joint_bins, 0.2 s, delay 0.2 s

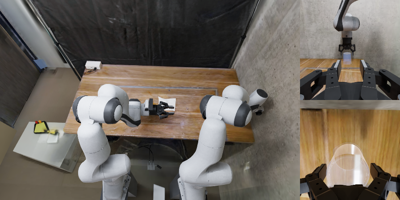R joints 1 34 -42 -117 34 139 -18, 449 -631 75, 0 0 -100, -100 0 0, 80. L joints 14 21 -29 -139 -99 104 115, 418 -106 209, 1 -100 1, -100 -1 0, 37. Camera -157 7 1246, 53 3 -85, 5 -100 -1

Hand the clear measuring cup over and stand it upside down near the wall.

137 116 116 128 116 118 135 255 128 128 128 128 128 128 128 109
